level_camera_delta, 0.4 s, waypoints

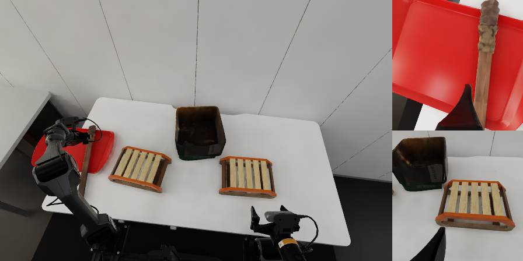R 271 749 173, -4 51 86, 100 3 3, 100. L -536 874 509, -17 92 35, 97 8 24, 66. Camera 1022, 2 83 56, 100 -3 0

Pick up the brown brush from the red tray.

L494603502462512484499
